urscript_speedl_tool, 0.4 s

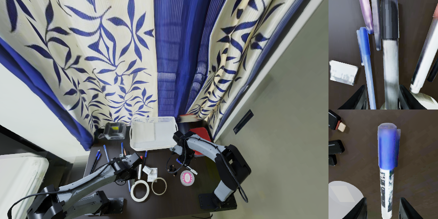R 134 848 251, 3 97 -22, 58 16 80, 34. L -206 842 183, -6 99 14, 97 2 23, 33. Camera 901, 0 78 63, 100 0 0

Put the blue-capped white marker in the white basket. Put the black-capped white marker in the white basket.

speedl(in_tool([0.005, 0.007, 0.052, 0.00, 0.00, -0.01]), a=5) # right
rq_move(166) # right
speedl(in_tool([-0.009, 0.002, 0.053, 0.01, 0.01, -0.04]), a=5) # left
rq_move(166) # left
